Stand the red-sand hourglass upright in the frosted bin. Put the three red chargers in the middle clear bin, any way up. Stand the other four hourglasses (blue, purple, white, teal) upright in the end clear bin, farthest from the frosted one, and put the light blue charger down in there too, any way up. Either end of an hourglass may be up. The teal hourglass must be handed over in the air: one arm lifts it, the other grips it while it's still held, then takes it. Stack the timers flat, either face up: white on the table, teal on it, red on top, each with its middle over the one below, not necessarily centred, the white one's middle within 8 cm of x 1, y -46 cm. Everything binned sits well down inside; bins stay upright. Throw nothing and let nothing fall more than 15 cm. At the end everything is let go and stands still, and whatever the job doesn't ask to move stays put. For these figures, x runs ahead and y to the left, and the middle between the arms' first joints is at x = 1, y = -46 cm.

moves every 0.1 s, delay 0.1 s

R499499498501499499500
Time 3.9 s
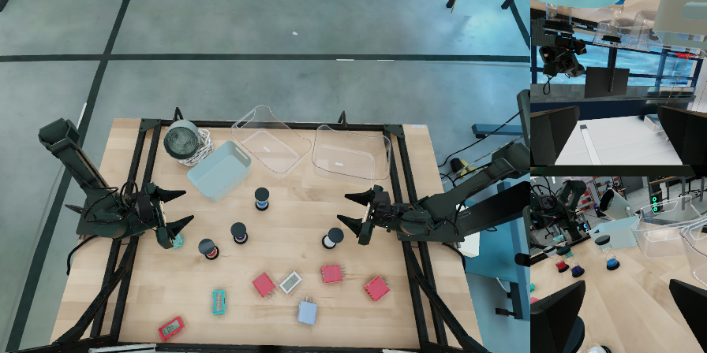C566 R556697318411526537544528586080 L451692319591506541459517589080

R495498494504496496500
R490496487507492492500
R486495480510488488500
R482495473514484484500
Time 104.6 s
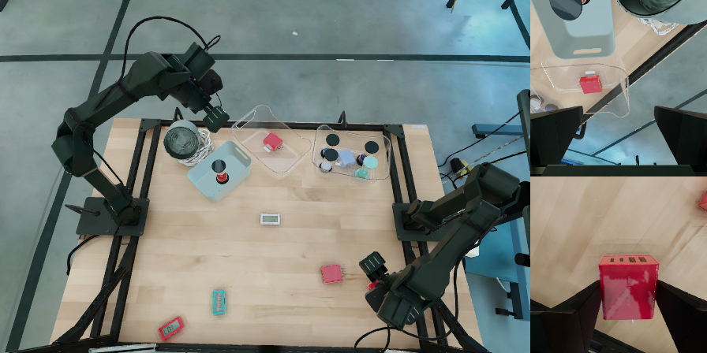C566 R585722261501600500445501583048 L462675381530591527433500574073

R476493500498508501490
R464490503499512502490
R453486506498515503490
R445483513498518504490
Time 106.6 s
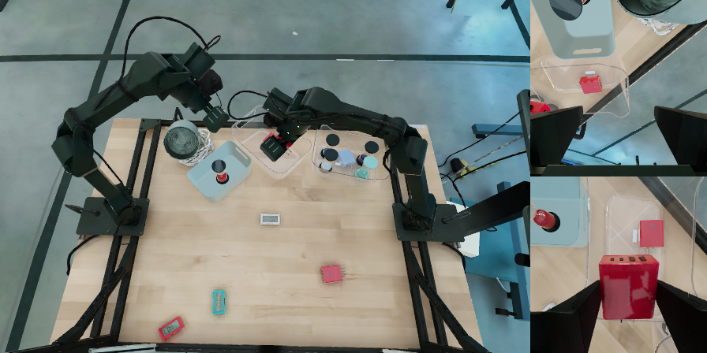C566 R512691369477596517568504573048 L462675381530591527433500574073

R502499509
hold
hold
hold
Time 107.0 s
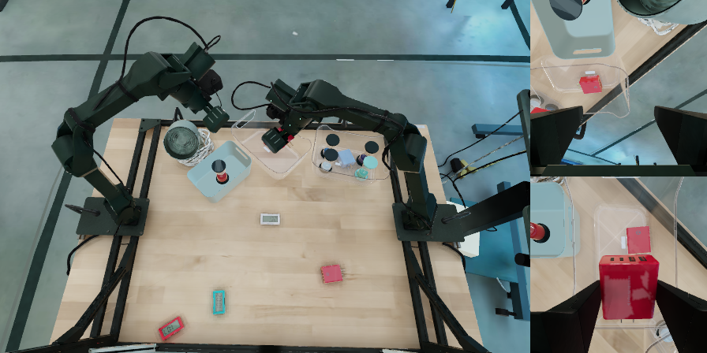C566 R513690373477596518571504570048 L462675381530591527433500574073

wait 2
R497517500499500498490
R495556502497500495490
R498587501495500492490
R503578499496500492490
R503536499498500496490
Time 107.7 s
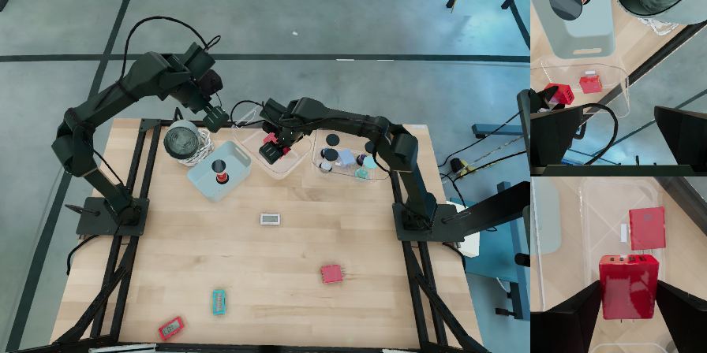C566 R513714373485598514571501570048 L462675381530591527433500574073

R500505500
R499498500
hold
hold
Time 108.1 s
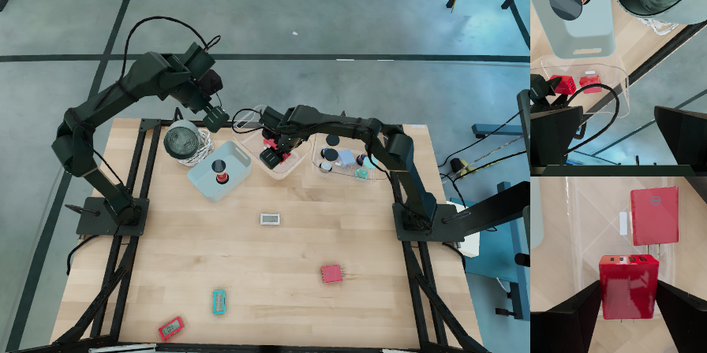C566 R513719373487598513571500570048 L462675381530591527433500574073

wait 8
L500499482500504500500
L498499444500514500500
L492500416500522500500
L488503429500519500500
L492503468500509500500
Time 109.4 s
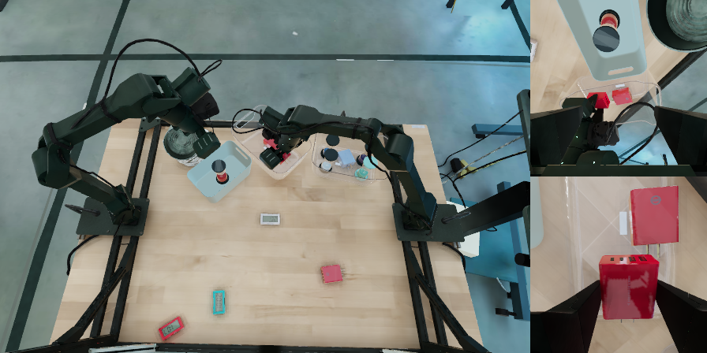C566 R513719373487598513571500570048 L460674359535591520448501586073

L498501494
hold
hold
hold
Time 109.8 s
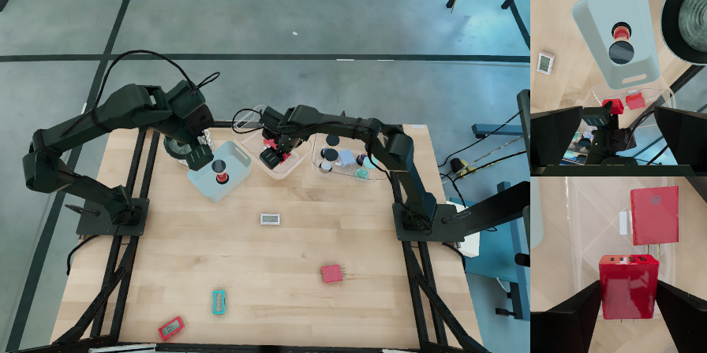C566 R513719373487598513571500570048 L459675354536591519452501588073

R500500500500500500522
R500500500501500500522
R500500500500500500520
hold
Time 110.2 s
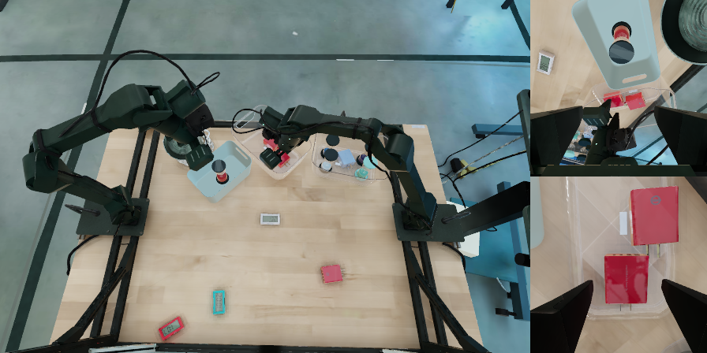C566 R513719373486598513571500571067 L459675354537591519452501588073

hold
hold
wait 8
R499483501501500502500
R498447501503500505500
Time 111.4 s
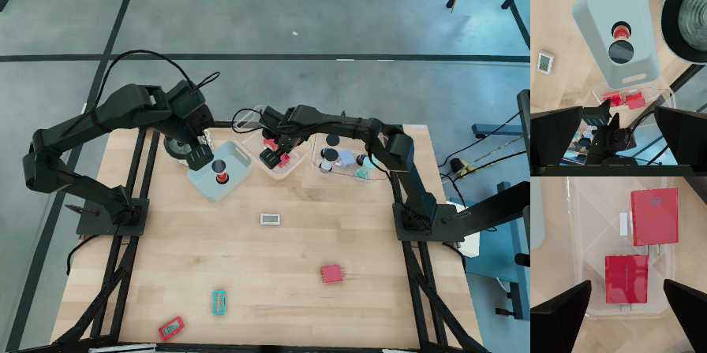C566 R513718373486598513571500570069 L459675354537591519452501588073

R500418500505500509500
R503427498504500508500
R503465499502500503500
R501494500
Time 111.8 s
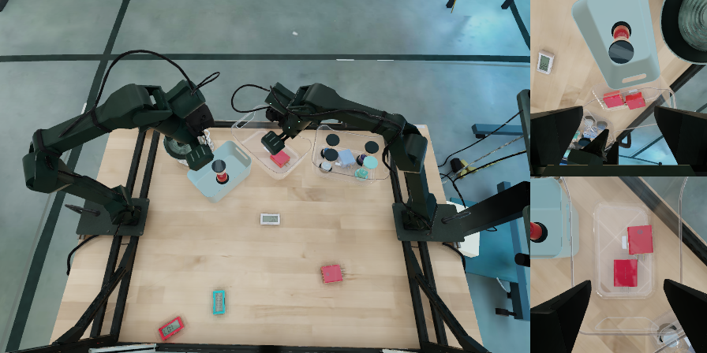C566 R513692373477596518571504571069 L459675354537591519452501588073

R500502500
hold
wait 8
R499501496500499500500
R496502485500497501500
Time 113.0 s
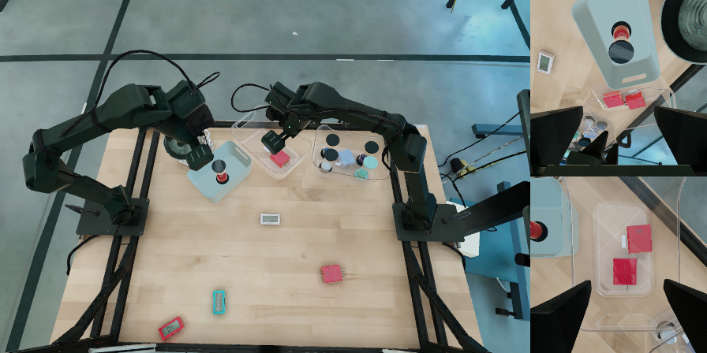C566 R513692373478596518571503571069 L459675354537591519452501588073

R492505468500493500500
R489507451500490500500
R490510436501487500500
R494514425501485500500
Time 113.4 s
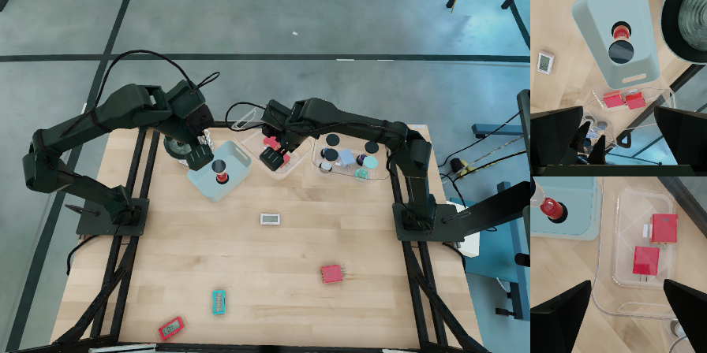C566 R510695358476596516562503578069 L459675354537591519452501588073

R501516417501483500500
R509518413500482500500
R519520412501481500500
R529522413501480501500
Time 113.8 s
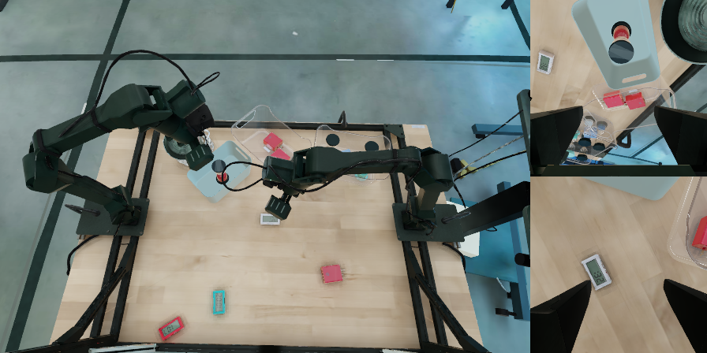C566 R511701324472595511542502591069 L459675354537591519452501588073

R538523418501480501500
R545524425500480501500
R550524436501481500500
R551523447501482500500
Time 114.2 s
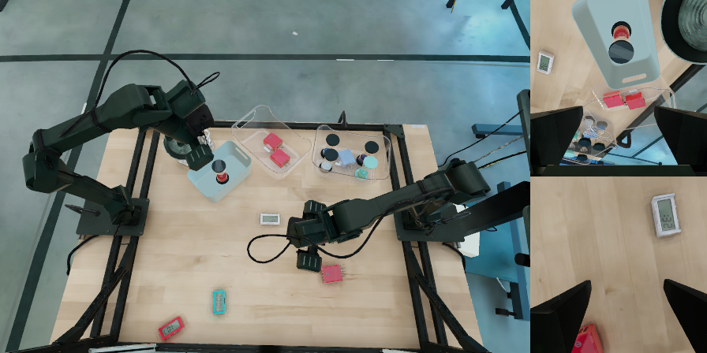C566 R528710291469595503514501599069 L459675354537591519452501588073

R549521458500484501500
R545519469500486501500
R538516477500489501500
R528511485500492500500
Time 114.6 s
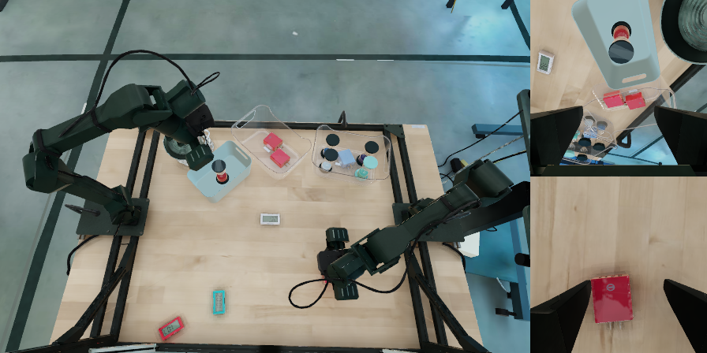C566 R547718275468595497493501600069 L459675354537591519452501588073

R517507492500495500500
R506502497
hold
hold
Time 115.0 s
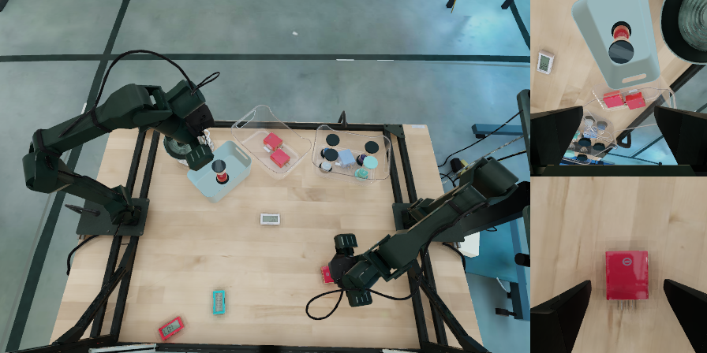C566 R553720272468595495486500599069 L459675354537591519452501588073

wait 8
R497507499
R491522499
R490527500
R495516500
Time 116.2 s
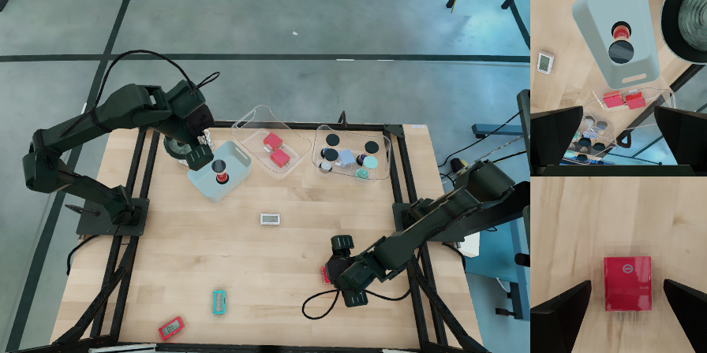C566 R551725272467594495487501599069 L459675354537591519452501588073

R499504500
hold
hold
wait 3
R500500499500500500460
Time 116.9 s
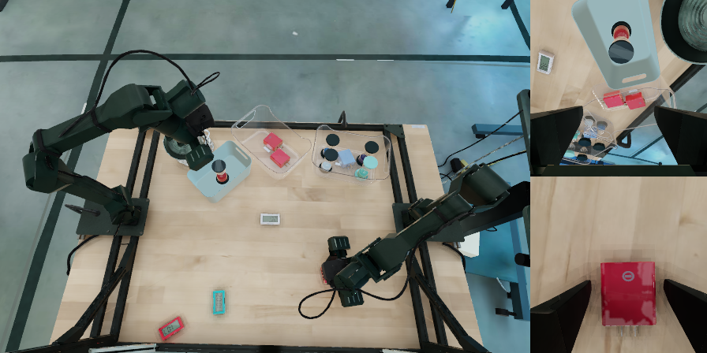C566 R550727272467594495487501599069 L459675354537591519452501588073

R500500499500500500460
R500500500500500500460
R500500501500500500460
R500500500500500500460
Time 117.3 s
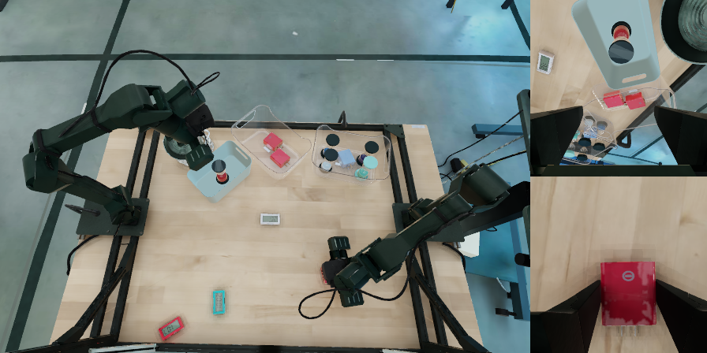C566 R550727272468594495487501599048 L459675354537591519452501588073

R500500500500500500460
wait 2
R500494500
R500488500
R501485500
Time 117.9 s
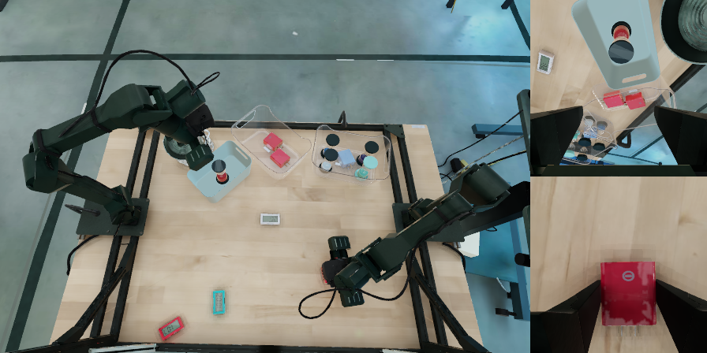C566 R550726272468595495487500599048 L459675354537591519452501588073

R500484500
R500490500
R500495500
hold
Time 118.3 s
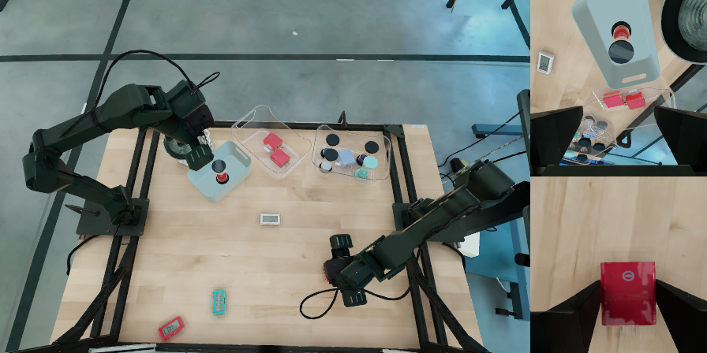C566 R550721272468595495487500599048 L459675354537591519452501588073

hold
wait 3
R496499501
R487496503499501501490
R473491508499503502490
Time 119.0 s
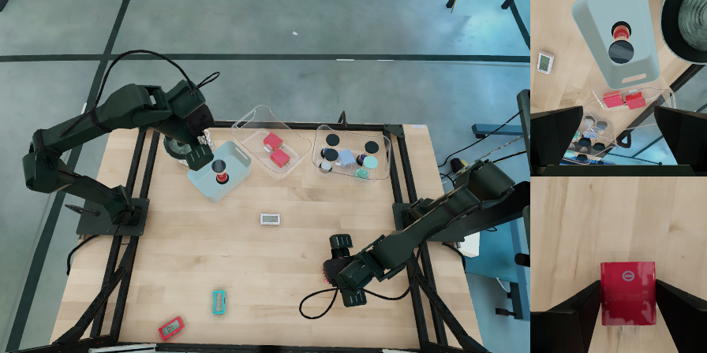C566 R549721272467594495487501599048 L459674354537591519452501588073

R460488515498504502490
R447484523498506503490
R439481534498507504490
R434479545498507505490
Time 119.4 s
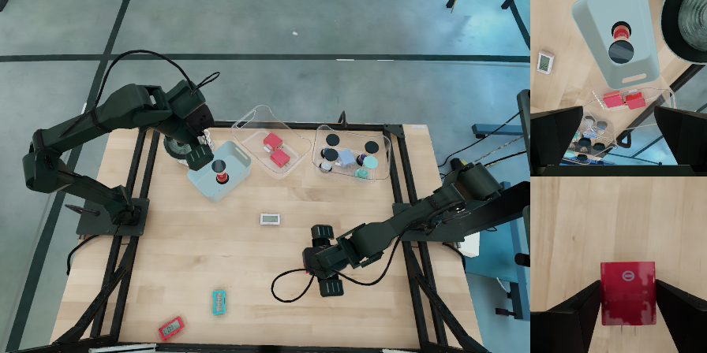C566 R531715279464593495494503600048 L459674354537591519452501588073

R431478560499508506490
R433478574500508507490
R438478586500509507490
R446479596501509507490
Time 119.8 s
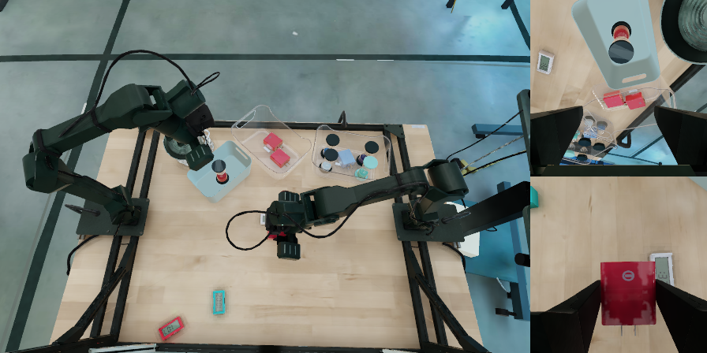C566 R504707305456590498505504600048 L459674354537591519452501588073

R458481603502508507490
R470481606504508508490
R482483604505508507490
R492486598505507506490
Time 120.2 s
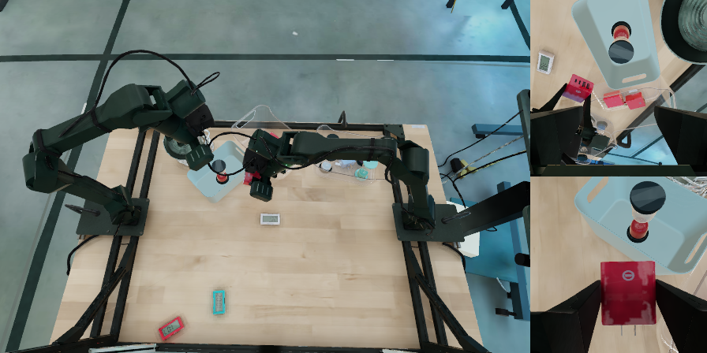C566 R489700347447585507517502599048 L459674354537591519452501588073

R500488587504506505490
R506492571504505504490
R507494553504504503490
R505497530502502501490
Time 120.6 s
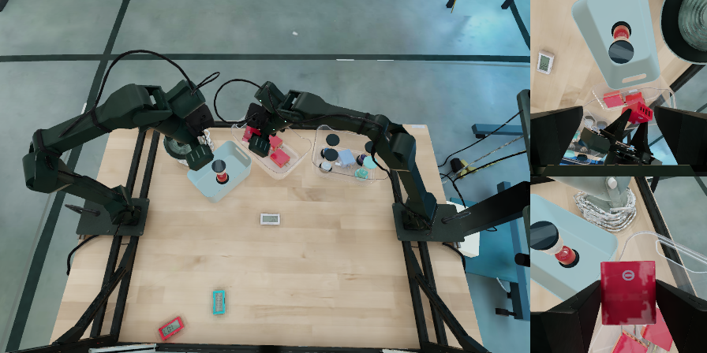C566 R489696380443581516525498597048 L459674354537591519452501588073

R502499512
R500499502
R499500499
hold
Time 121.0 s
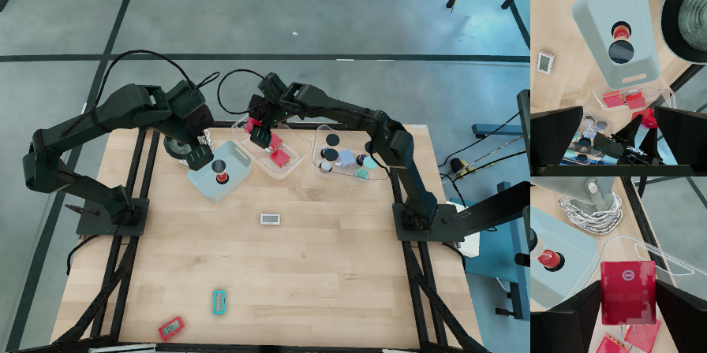C566 R490695385443580518526498596048 L459674354537591519452501588073

hold
hold
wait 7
R499523501499500498490
R499566502496500492490
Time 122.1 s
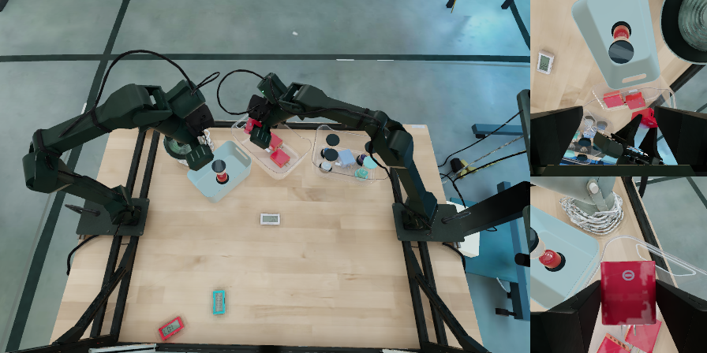C566 R490696385443580517526498597048 L459674354537591519452501588073

R500579500495500491490
R501547499497500494490
R501511500
R498494501
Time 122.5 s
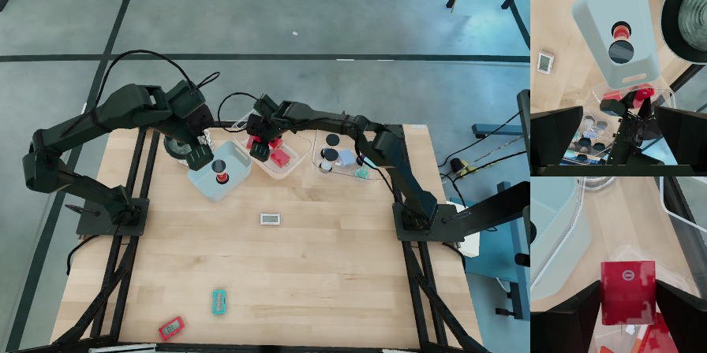C566 R490719384451586513526500597048 L459674354537591519452501588073

hold
hold
hold
hold
R501500500500500500516
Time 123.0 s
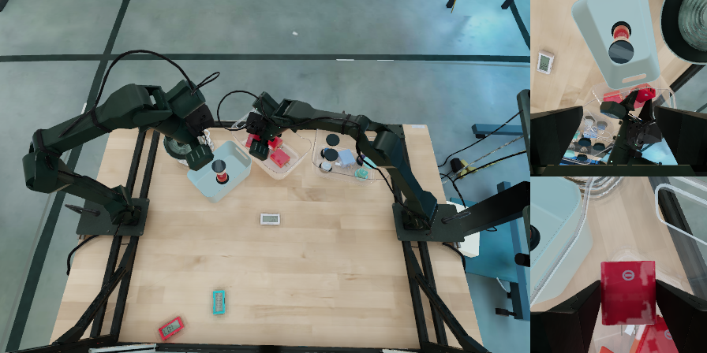C566 R490718385450586514526500597048 L459674354537591519452501588073

R500500500500500500516
R500500500500500500515
hold
hold
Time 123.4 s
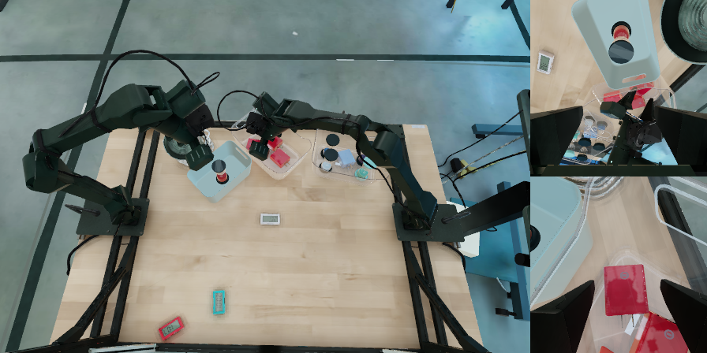C566 R490718385450585514526500597063 L459674354537591519452501588073

hold
hold
R500494500
R500488500
R500485500
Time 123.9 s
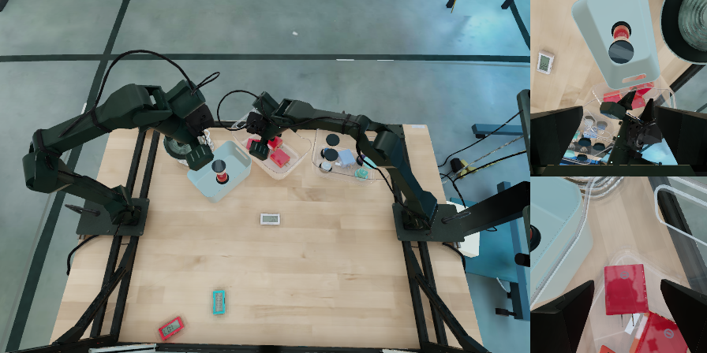C566 R490717384450586513526500597063 L459674354537591519452501588073

R500484500
R500484500
R500488500
R500488500
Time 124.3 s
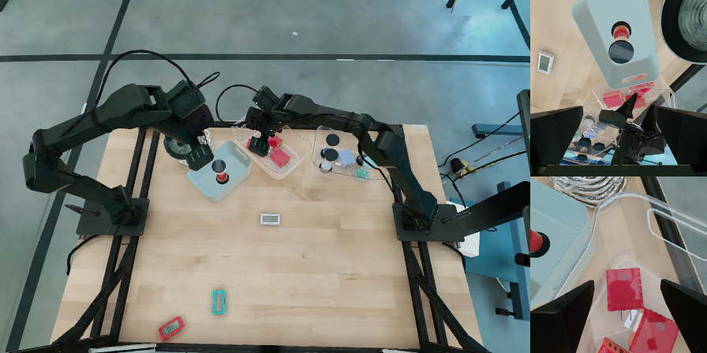C566 R490711385450586513526500597063 L459674354537591519452501588073

R500486500
R500484500
R501484500
R500485500
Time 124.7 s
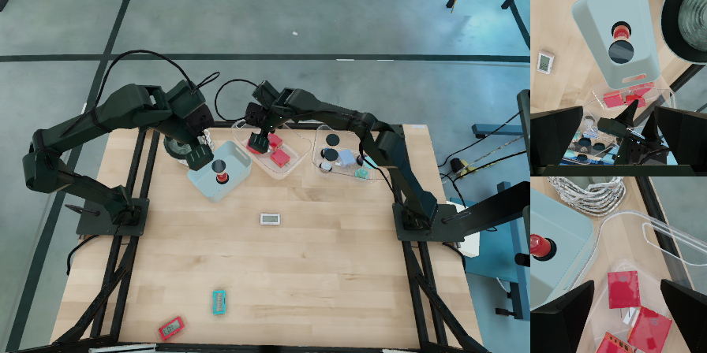C566 R490705385450586514526500597063 L459674354537591519452501588073

R500489500
R500494500
hold
hold
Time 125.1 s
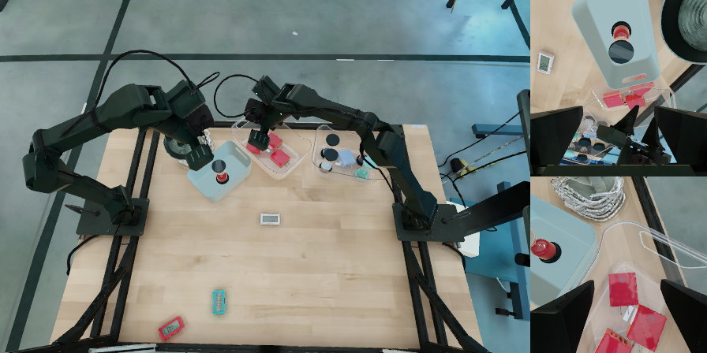C566 R490701385450585514526500597063 L459674354537591519452501588073

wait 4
L503502497500502500500
L511507489500509500500
L522517476499520502500
L530526462499530503500
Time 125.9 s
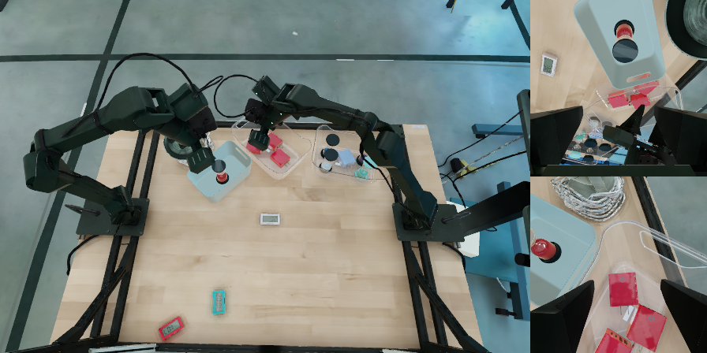C566 R490701385450585514526500597063 L462676352538591516460500592073

L534532448499537502500
L533538435499543501500
L528542425499548501500
L520545417499551500500
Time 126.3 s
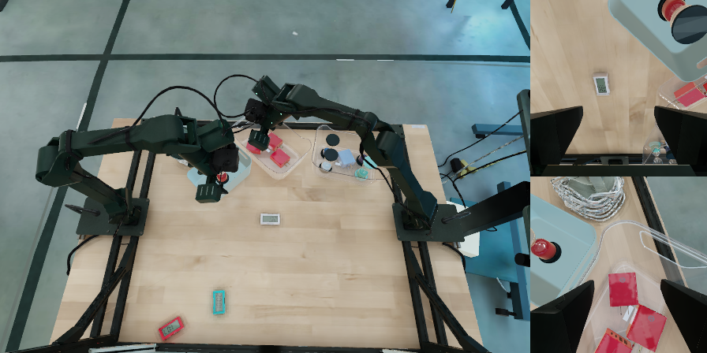C566 R490701385450585514526500597063 L476690330538592493513502599073

L508545413499552499500
L497544412498551497500
L486542416497548497500
L478539423496545497500
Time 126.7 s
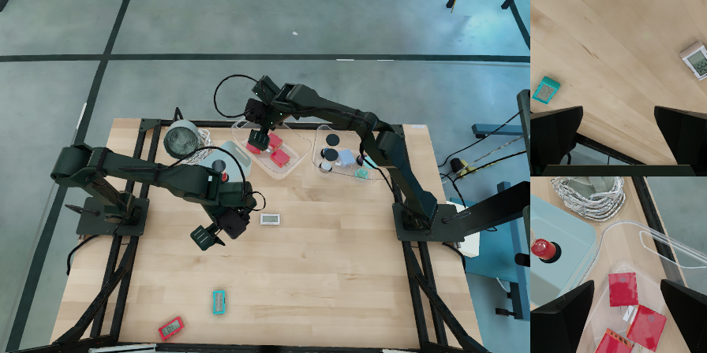C566 R490701385450585514526500597063 L480707296526591467575503566073

L473534435496539497500
L473528448496532497500
L477521463496524498500
L485512478498515499500
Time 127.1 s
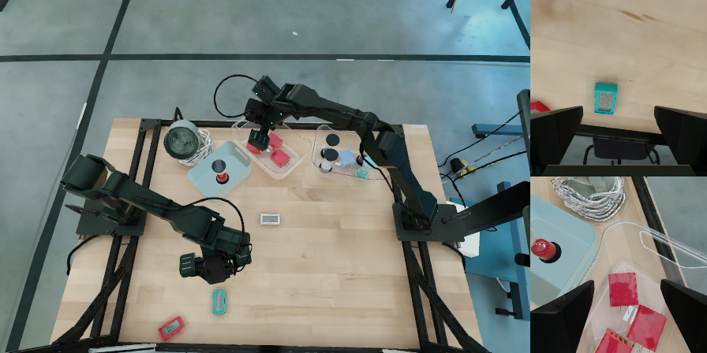C566 R490701385450585514526500597063 L471720271509587452598502521073

L493505492499506500500
L498501499
hold
hold
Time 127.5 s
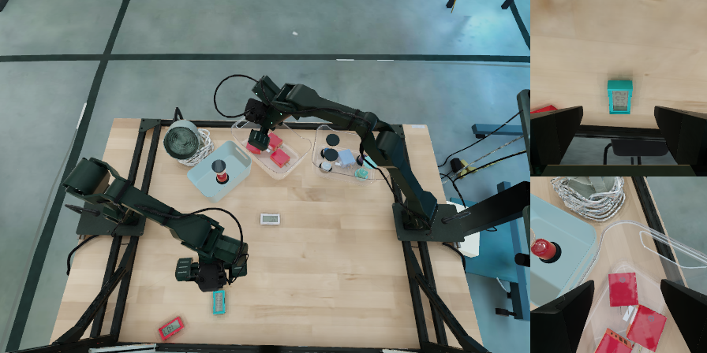C566 R490701385450585514526500597063 L468722267505587450599501512073

hold
L502508492
L504522473
L504534459
L502530464
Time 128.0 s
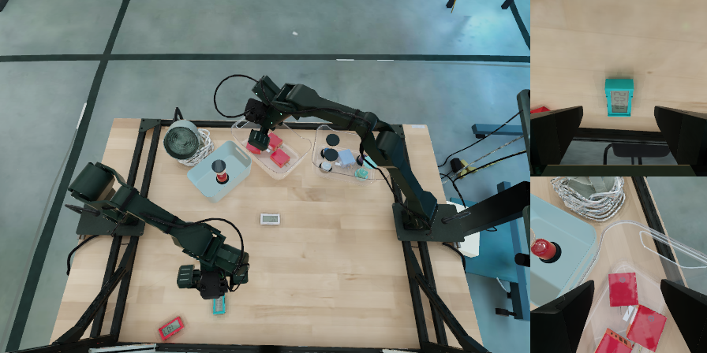C566 R490701385450585514526500597063 L469728260505587450599502512073

L500515483
L501504497
hold
hold
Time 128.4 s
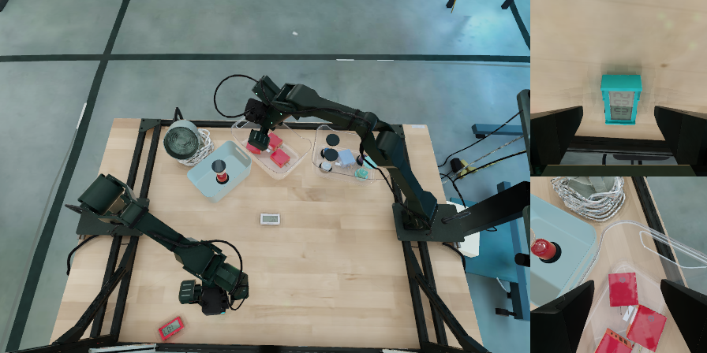C566 R490701385450585514526500597063 L469734254505587450599502513073

hold
hold
L500500500500500500460
L500500499500500500460
L500500500500500500460
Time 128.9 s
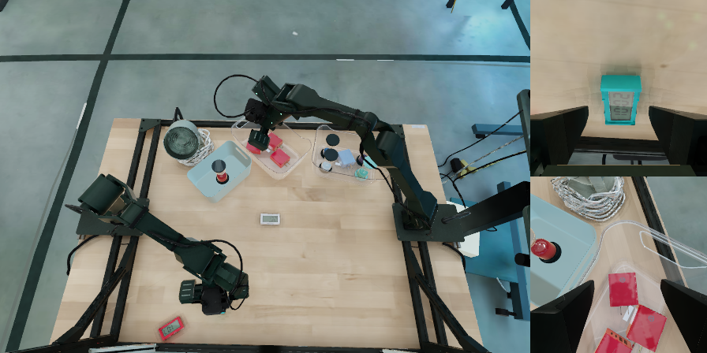C566 R490701385450585514526500597063 L469734254505587450599502513052

L500500500500500500460
L500500500500500500467
L500500500500500500468
L500500500500500500468
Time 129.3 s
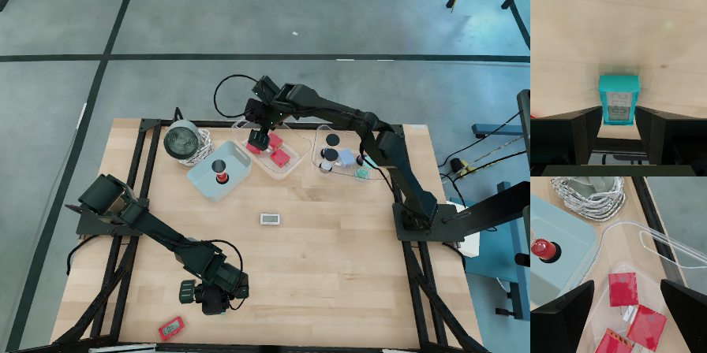C566 R490701385450585514526500597063 L469734254505587450599502513033

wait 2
L500494500
L500488500
L500484500
L499484500
L500489500
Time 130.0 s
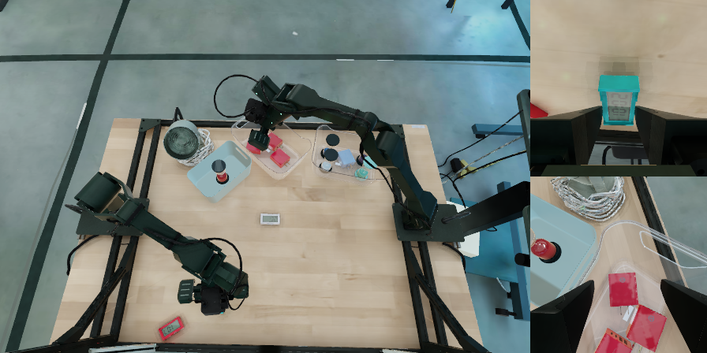C566 R490701385450585514526500597063 L469730254504587451599502513033

L500496500
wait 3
L503499503500497500490
L515500512501489500490
L529500525502479501490
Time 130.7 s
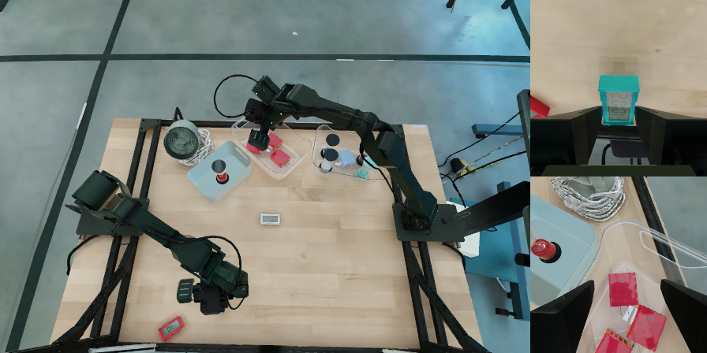C566 R490701385450585514526500597063 L470728255506587451599502515033

L541500538503469502490
L549498550503462501490
L551497562502456501490
L550496570501453500490
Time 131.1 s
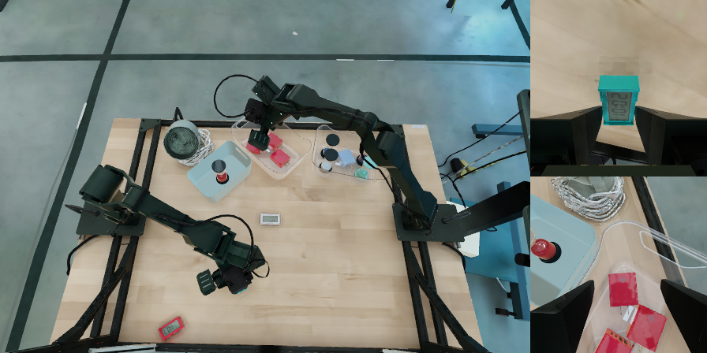C566 R490701385450585514526500597063 L486728272525589462582501557033

L545496575500452499490
L539494576499453498490
L530493573498457497490
L522493564497463497490
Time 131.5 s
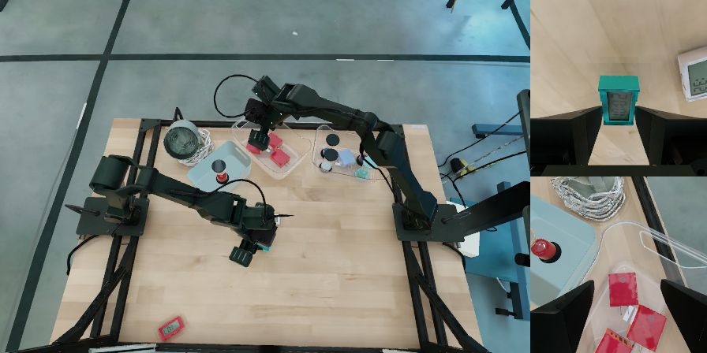C566 R490701385450585514526500597063 L502726302544589486531500595033

L514495549498472497490
L507497529499484498490
L503499512500494499490
L501499502
